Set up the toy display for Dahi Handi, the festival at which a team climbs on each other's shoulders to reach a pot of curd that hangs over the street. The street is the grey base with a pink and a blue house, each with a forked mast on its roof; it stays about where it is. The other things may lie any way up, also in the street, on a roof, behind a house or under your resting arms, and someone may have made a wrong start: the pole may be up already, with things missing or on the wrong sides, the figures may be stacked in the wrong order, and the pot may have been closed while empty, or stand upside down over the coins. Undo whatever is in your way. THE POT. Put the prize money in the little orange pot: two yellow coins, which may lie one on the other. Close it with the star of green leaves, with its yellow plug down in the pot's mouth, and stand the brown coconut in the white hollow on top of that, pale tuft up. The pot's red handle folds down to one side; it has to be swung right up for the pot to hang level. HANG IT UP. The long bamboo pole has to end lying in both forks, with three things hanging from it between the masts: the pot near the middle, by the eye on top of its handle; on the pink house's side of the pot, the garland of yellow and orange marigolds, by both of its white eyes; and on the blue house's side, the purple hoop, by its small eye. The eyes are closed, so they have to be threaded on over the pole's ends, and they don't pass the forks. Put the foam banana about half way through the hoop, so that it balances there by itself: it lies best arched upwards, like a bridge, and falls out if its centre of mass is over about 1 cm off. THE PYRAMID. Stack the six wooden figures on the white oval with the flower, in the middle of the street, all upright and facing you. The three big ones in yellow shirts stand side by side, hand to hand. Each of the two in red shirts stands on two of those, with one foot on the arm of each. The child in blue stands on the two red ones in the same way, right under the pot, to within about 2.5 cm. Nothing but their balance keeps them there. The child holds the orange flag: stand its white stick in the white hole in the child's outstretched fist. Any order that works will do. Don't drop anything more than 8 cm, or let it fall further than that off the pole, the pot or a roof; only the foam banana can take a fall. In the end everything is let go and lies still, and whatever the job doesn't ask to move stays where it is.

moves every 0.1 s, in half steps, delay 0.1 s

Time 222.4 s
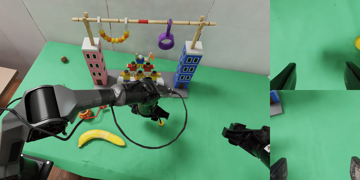C559 R570619292518579559594504466067 L507669319505599516592502460050

L545500490506508499500
L541500491506508499500
L537500492506508501500
L529498493506506501500
L524496497506504501500
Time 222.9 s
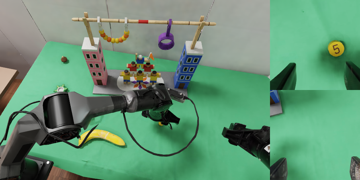C559 R570619292518579559594504466067 L515671317507598518590502456050

L520496498506504499500
L518496498
L518496498
L520496498504504501500
L514496499
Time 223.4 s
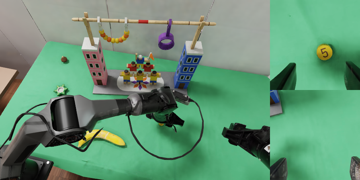C559 R570619292518579559594504466067 L519672316508598519589501454050

L508494498
L504494501
L502494502
L502494502
L500494502
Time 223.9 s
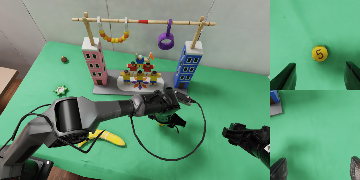C559 R570619292518579559594504466067 L520672316508598519589502453050

L500494502
L500496500
hold
hold
hold
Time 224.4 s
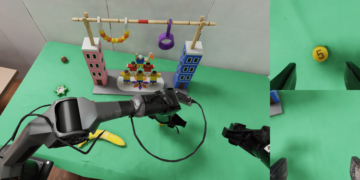C559 R570619292518579559594504466067 L520671316507598520588503453050

hold
L503516503
L504532507
L504530507
L504534509
L507534511501498496500
L507530511
L505530511
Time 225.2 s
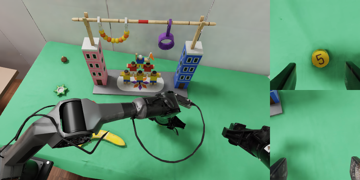C559 R570619292518579559594504466067 L520677316507598520588504452050

L502528510
L502526510
L502522510
L500522510
L502522510
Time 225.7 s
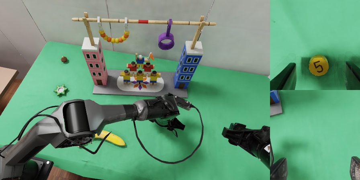C559 R570619292518579559594504466067 L521681316507598520588504452050

L502522510
L502518508
L500512508
L500508508
L500508508
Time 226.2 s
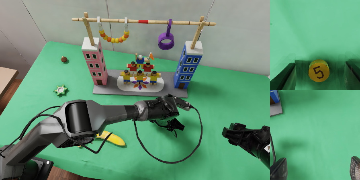C559 R570619292518579559594504466067 L521683317507598520588503452050

L500506508
L500508508
L499506506500498498460
L498504502500498500460
L500502500500500500466
L500502500500500500480
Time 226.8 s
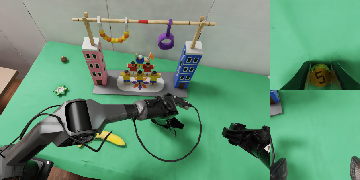C559 R570619292518579559594504466067 L521683318508598520588503453021

L500502500500500500480
L500502500500500500480
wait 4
L498476500
L498450498
L466436505498502498490
L439420512
L420432516497504497490
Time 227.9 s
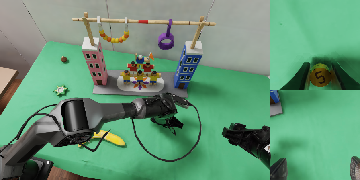C559 R570619292518579559594504466067 L516677318507598520588504453021

L420450520497502497490
L424462517495502497490
L453472509
L453472509
L444472508497502497490
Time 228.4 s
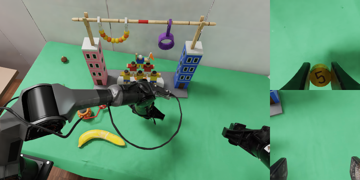C559 R570619292518579559594504466067 L500672323506598518588504453021

L430472509
L451476509
L450476507499502496490
L442476507
L428474508500502498490
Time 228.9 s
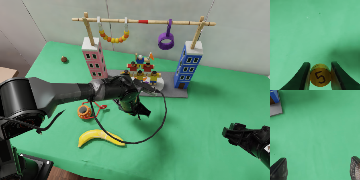C559 R570619292518579559594504466067 L486669324505598517588504452021

L450478507
L448478507
L440478507
L428478508
L450482505
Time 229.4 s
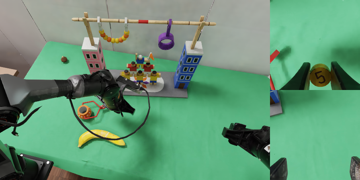C559 R570619292518579559594504466067 L471666326504599516588504452021

L450482505
L442482505502502498490
L427482504
L449484503
L448486504
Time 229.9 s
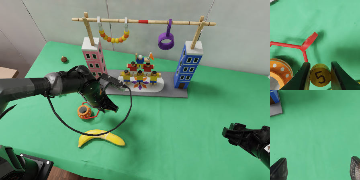C559 R570619292518579559594504466067 L457665328503599517587505452021

L441486503503500495490
L437488504503500495490
L441490503505500495490
L451492503505500495490
L459494501505500495490
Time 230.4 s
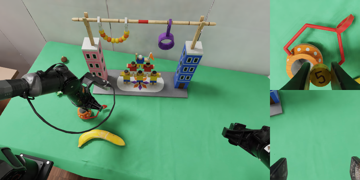C559 R570619292518579559594504466067 L444664328504598518588505452021

L476494501503502495490
L488502501503502493490
L494508501503502493490
L498510500503500493490
L500504502503500495490
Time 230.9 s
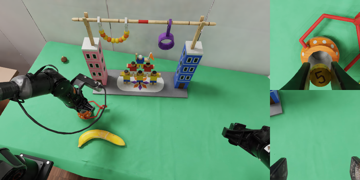C559 R570619292518579559594504466067 L439666328506598519587504452021

L504506501
L506508501
L506512501
L504514501
L504510499
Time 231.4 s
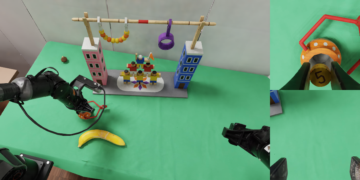C559 R570619292518579559594504466067 L439669329507598520587504452021

L504504499
hold
hold
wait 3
L502500502
L503502503
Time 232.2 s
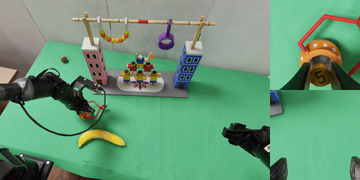C559 R570619292518579559594504466067 L439669328507598520588504452021

L503502503
L503500503
L503500503
L503498503
L503498503
L503498503
L503498503502500500516
L500500502500500500516
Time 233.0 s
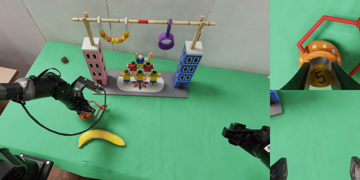C559 R570619292518579559594504466067 L440670329507598520588503452023

L500500502500500500513
hold
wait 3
L497484497
L496466493
L493452489
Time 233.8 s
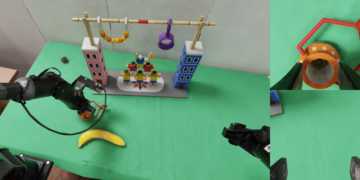C559 R570619292518579559594504466067 L440668330508597521587503452036

L493444485
L471466509498494500519
L452490531496488501519
L448504540496486499509
L444510543496488501519
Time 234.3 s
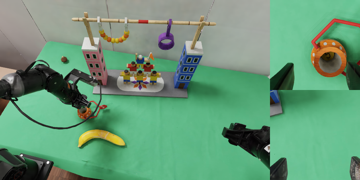C559 R570619292518579559594504466067 L434662333507598521590503456055

L441512546496490501519
L436512551498490500509
L456508534500494500500
L456510534500494500508
L450514542502492500508
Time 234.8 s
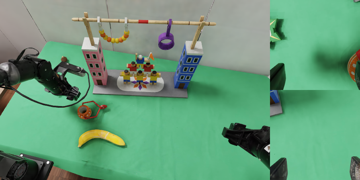C559 R570619292518579559594504466067 L424665341505598519593503462077

L441516548502492500500
L455512539502494500500
L464510531502496500500
L467510526502496500500
L469510525502496500500
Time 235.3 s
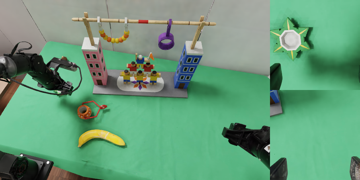C559 R570619292518579559594504466067 L414668349504598520594503467081

L472508523
L477506517502496500500
L483504514
L484504512
L487502513502498500500
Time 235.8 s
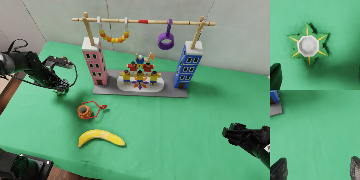C559 R570619292518579559594504466067 L409670352504598521595503469081

L487502513
L486502511502496500500
L492502508
L495502505
hold
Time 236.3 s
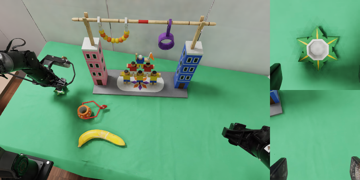C559 R570619292518579559594504466067 L407670354504598521595503470081

hold
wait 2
L501514506
L502530510
L502526508
L503528505
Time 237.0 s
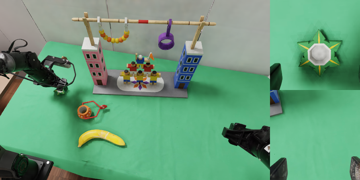C559 R570619292518579559594504466067 L407674355504598522596503471081

L503528503
L503526503
L502524500
L503522497
L503522497
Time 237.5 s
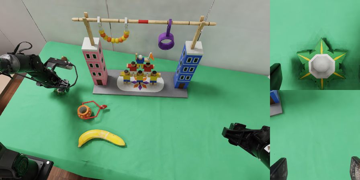C559 R570619292518579559594504466067 L407678357504597522596503471081

L503518495
L503518495
L505520493
L505518493
L505512493
